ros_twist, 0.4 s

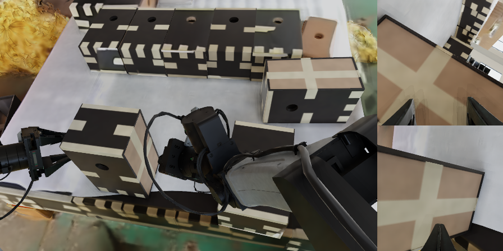R 327 183 123, 24 79 -57, 21 -61 -76, 0. L 318 400 137, 61 -68 -40, 58 3 81, 46. Camera 59 3 659, 55 22 -81, 22 -97 -11

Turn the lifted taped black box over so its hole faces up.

right_twist: {linear: {x: -0.016, y: 0.053, z: 0.073}, angular: {x: 0.28, y: -0.15, z: -0.28}}
right_gripper: {position: 0.000}
left_twist: {linear: {x: 0.009, y: -0.032, z: 0.090}, angular: {x: 0.03, y: 0.18, z: 0.02}}
left_gripper: {position: 0.000}
